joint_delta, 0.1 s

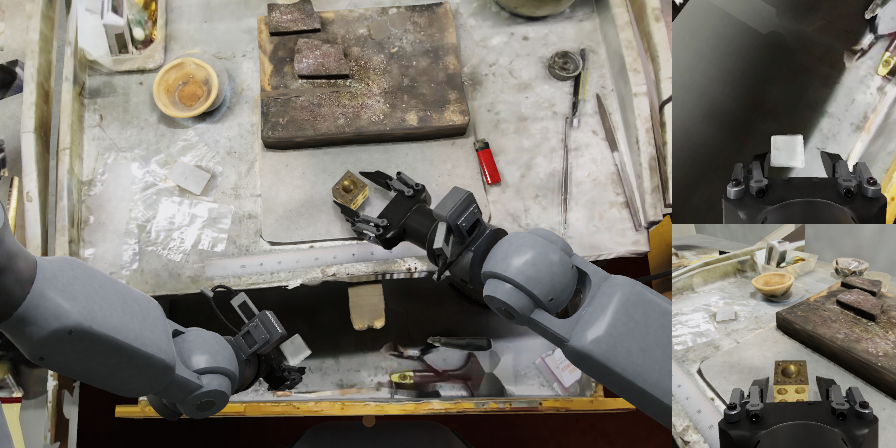R joints -40 47 -25 109 43 -26 1, 470 22 23, 58 64 -50, 75 -67 0, 55. L joints 159 60 -53 -108 -92 -1 -28, 276 130 -189, 18 -27 -95, -82 -57 1, 58. Camera 142 -3 851, 32 5 -95, -2 -100 -6

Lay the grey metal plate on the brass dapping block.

R500500500500500500500501 L501499502501498502498500
